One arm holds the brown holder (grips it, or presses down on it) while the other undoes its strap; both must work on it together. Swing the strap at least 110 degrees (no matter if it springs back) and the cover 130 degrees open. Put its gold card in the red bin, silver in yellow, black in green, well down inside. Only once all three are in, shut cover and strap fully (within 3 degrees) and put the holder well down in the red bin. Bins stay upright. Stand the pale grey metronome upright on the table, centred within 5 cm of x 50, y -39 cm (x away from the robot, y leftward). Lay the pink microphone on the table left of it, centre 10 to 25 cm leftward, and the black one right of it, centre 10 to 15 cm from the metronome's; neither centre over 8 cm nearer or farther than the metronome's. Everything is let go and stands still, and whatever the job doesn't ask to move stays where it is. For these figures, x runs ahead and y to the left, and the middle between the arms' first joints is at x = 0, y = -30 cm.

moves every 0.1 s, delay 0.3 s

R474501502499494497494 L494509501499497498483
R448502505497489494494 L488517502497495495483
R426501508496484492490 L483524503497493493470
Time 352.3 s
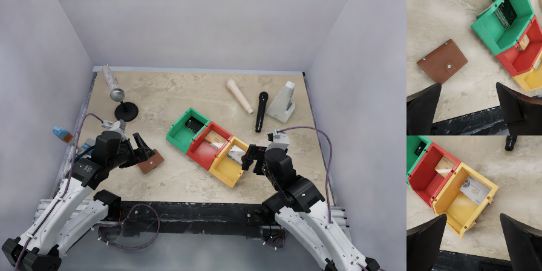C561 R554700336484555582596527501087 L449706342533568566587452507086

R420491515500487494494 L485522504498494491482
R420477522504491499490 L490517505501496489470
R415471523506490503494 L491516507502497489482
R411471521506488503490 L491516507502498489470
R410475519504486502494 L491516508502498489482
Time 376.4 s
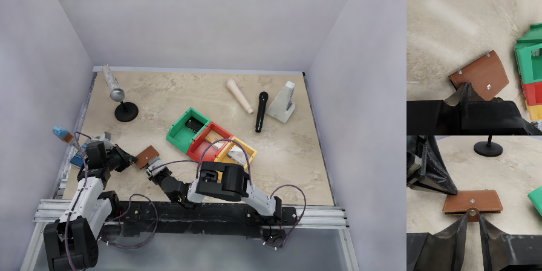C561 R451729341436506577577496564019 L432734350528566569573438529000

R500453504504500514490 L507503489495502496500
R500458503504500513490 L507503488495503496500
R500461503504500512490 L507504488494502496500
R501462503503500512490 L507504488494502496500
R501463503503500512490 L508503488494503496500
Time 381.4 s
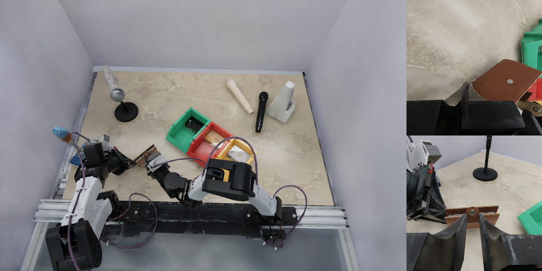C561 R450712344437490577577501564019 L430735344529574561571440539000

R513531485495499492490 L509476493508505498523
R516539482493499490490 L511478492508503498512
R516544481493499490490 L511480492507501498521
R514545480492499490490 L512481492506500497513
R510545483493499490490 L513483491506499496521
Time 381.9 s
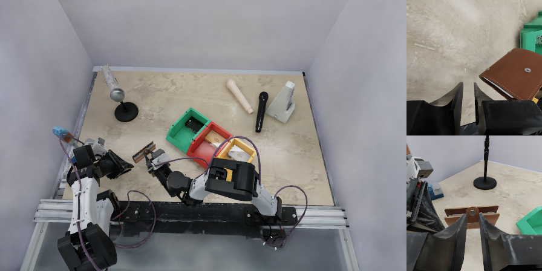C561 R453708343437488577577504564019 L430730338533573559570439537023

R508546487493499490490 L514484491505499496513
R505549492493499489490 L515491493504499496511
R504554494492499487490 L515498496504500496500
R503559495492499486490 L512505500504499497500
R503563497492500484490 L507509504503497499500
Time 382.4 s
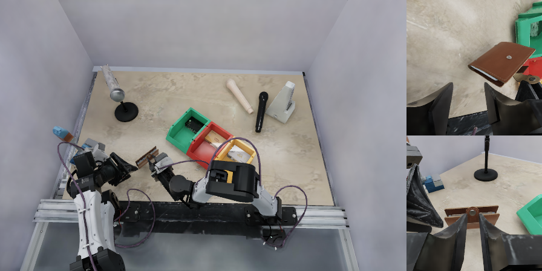C561 R454712340437491577576507564019 L434728332534571561569436535048

R502563497493500484490 L503506508504496500500
R501560497494499485490 L499499512506495501500
R501558497494499485490 L495494516508495501500
R502561497494499485490 L495490517509495502500
R503561497494499484490 L495490516509497502500
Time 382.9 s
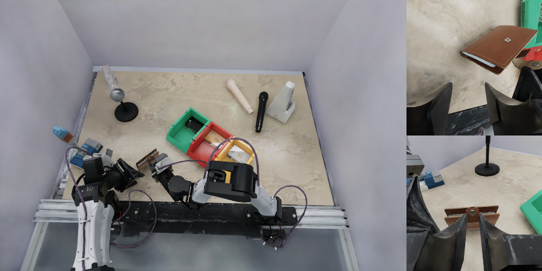C561 R453715340436494577576508564019 L439733327539572557567435537050

R504564496494499483490 L495490517509497502500
R505567496493499482490 L496490516509497501500
R505569497493499482490 L496490516509497501500
R505569496493499481490 L496490516509497501500
R506569496493499481490 L495489516509498502500
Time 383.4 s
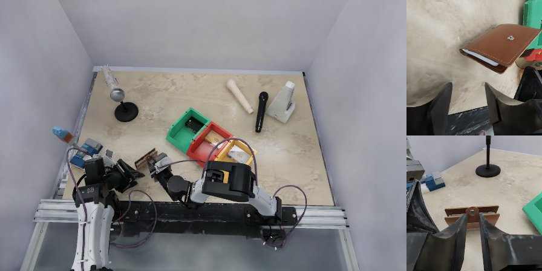C561 R452715341437492577576510564019 L439733327537573558567436538050

R507569495493499480490 L495489516509498502500
R507569495493499480490 L496490516509498502500
R507569495493499480490 L496490515508499502500
R507569495493498480490 L496490515508498502500
R507569495493499480490 L497490514508499501500
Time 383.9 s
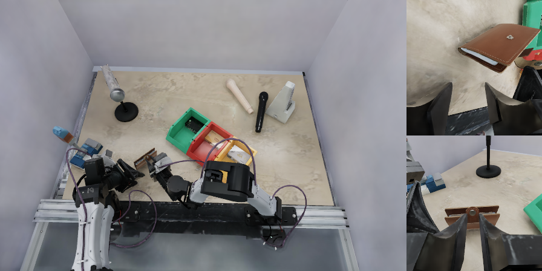C561 R452715341437492577576511564019 L439733328537572558566435538050

R507569495493499480490 L497491513508499501500
R507569495493499480490 L497491513508499501500
R507569495493499480490 L497491513508499501500
R508569495493498480490 L498490513508500501500
R508568495493498480490 L498490513508500501500
R508568495493498479490 L498491513508500501500
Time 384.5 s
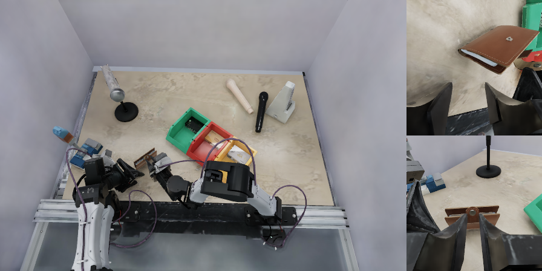C561 R452715341437491577576511563019 L439733328536572559566435538050

R508568495493498479490 L498491513508500501500
R508568495493498479490 L498491513508500501500
R508568495493498479490 L498491513508499501500
R508568495493498479490 L497491513508499501500
R508568495493498479490 L497491513508499501500
R508568495493498479490 L497491513507499501500
R508568495493498479490 L498491512507500501500
R508568495493498479490 L498491512507500501500
R508568495493498479490 L497491512507499501500
R508568495493498479490 L497491512508499501500
R508568495493498479490 L498491512508500501500
R508568495493498479490 L498491512507500501500
R508568495493498479490 L498491512507500501500
R508568495493498479490 L498491512507500501500
R507560494495498481490 L488486511507500501500
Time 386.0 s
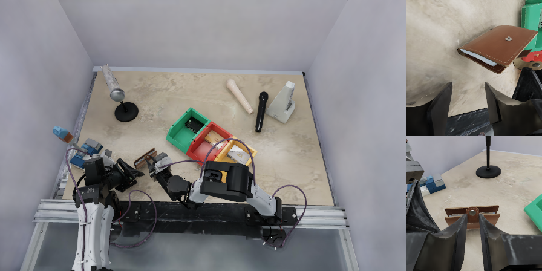C561 R452715341437491577576512563020 L439733328536572560566435538050

R506551494497497482490 L478482509507500501500
R506543493498497483490 L470477507507500501500
R506536492499497484490 L472470504509506502500
R508537489499497484490 L486473504512512503500
R511537486498497484490 L496479504512513503500
R514539483497497483490 L503486505512512504500
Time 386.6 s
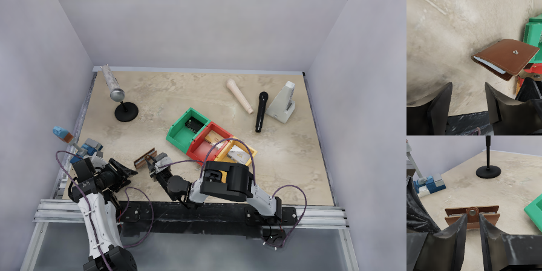C561 R452715341437491577576512563019 L429731329530574560560436549050

R517540483497497483490 L502487507510508503500
R519542481496498482490 L499487509509505503500
R519542481495499482490 L498487509509503502500
R519543481494499482490 L498487510509503502500
R519543480493499482490 L498487510508503502500
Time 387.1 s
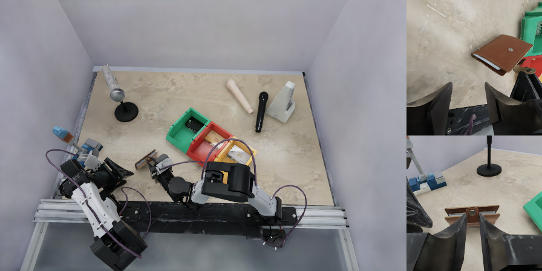C561 R454716339435493576575510565019 L429729328535573559564436541050

R517540484494500484490 L498487510508503502500
R516540485494500484490 L497487510508502502500
R515538487495500486490 L497487510508502502500
R516536488495500486490 L497487510508502502500
R516534489495500487490 L497487510508502502500
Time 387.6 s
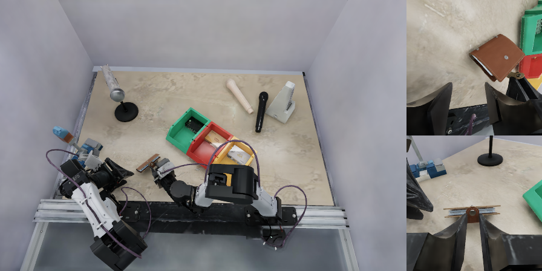C561 R456721335434500575575508566019 L429729328535572559565435540050

R515533490495500487490 L497487510508502502500
R515532490495501488490 L497488509507502502500
R514530490496501488490 L497492507506501502500
R514528491497500489490 L497495505504501502500
R513525491498500489490 L498498504503500501500
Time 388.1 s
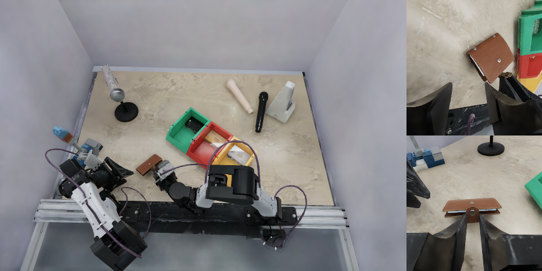C561 R457725334434506575575507566019 L429727329536570561565434537050

R513523492498500490490 L498498503
R513522492499500490490 L498499503
R512522492499500490490 L498499503
R512522492499500490490 L497499503
R512521492499500491490 L497499503
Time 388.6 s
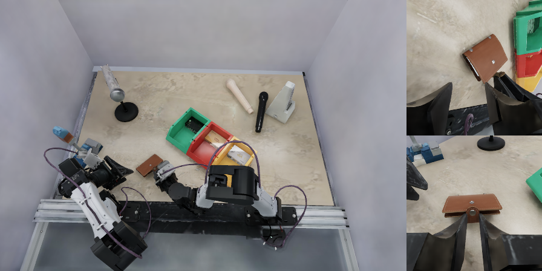C561 R458726333434508575575507565019 L429726329536569562566433535050

R512521492499500491490 L497499503
R512521492499500491490 L497499503
R512521492499500491490 L497499503
R512521492499500491490 L497499503
R511519494499500491490 L497499503
R508514497499501494490 L498500502
R505507500500501496490
R503503501
R503503501
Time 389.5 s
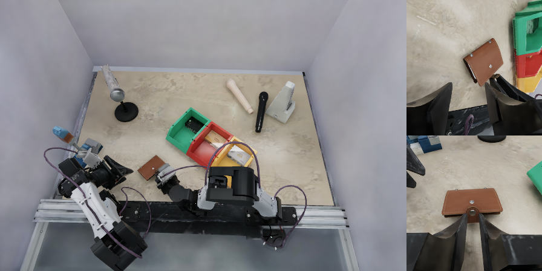C561 R460731331434513574575503566019 L429726330536569563567434534050

R503502501
R503502501
R503502501
R503502501
R503502501
R502502501
R501501501
hold
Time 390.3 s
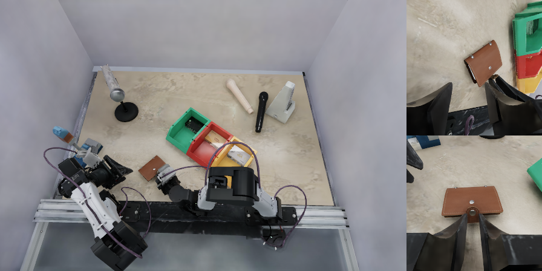C561 R460731331434514574575502566019 L428726330536568564567434534050

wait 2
R497500503501502501490 L504502502500501500500
R493500506501504501490 L509505505501502500500
R488500509502505502490 L512508507502503500500
R484500510503506503490 L514512506500503499500
R481504511503506503490 L511514507499500499500
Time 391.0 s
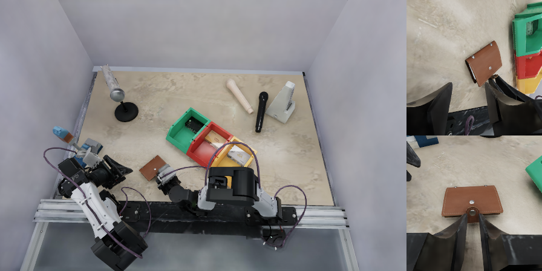C561 R461732331436514575576501565019 L429725331536567565567433532050

R483506511503506502490 L509514508499499500500
R483504511504505502490 L507515509
R484500511504505503490 L505514508499497502500
R485500510503504503490 L502513508498496502500
R489501508503503502490 L499513507498495502500
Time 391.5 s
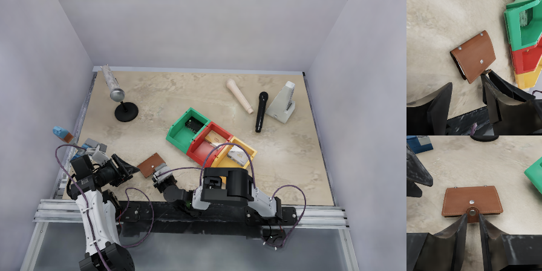C561 R457732334441512580581502559019 L436728333544564564567430524050

R492501506502502502490 L499514506498495503500
R494501505 L499515505499495503500
R494501505 L500514504499496504500
R494502505 L498512504499496503500
R494502505 L496510504499496503500
